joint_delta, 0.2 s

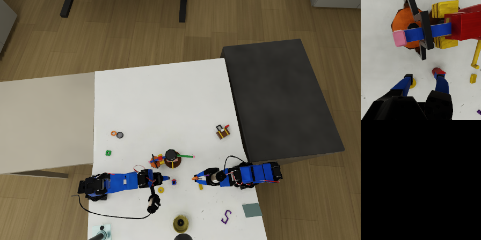R joints 12 -71 85 15 91, -7 -105 94, 0 88 -48, 100 -2 -3, 9. L joints -10 10 6 59 5, 12 48 59, 1 -26 -97, 9 -96 26, 41. Camera -25 -43 894, 33 -1 -94, -8 -100 -1

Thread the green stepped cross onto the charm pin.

R500500500500500491 L483382628488515501
